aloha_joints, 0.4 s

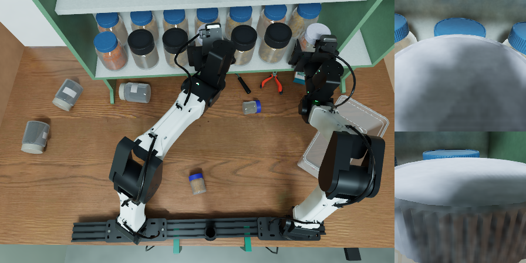R joints -8 110 64 43 -4 0, 559 -325 264, 100 -9 -3, -9 -100 0, 86. L joints -35 116 99 -6 -33 -16, 538 2 301, 95 4 -30, 5 -100 5, 88. Camera 22 34 916, 35 1 -94, -1 -100 -2
[-0.603, 2.028, 1.734, -0.097, -0.584, -0.283, 0.95, -0.137, 1.912, 1.124, 0.748, -0.062, -0.007, 0.93]

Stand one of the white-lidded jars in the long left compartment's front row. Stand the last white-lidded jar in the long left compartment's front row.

[-0.580, 2.106, 1.769, -0.085, -0.534, -0.264, 0.74, -0.121, 1.970, 1.173, 0.766, -0.028, -0.014, 0.74]
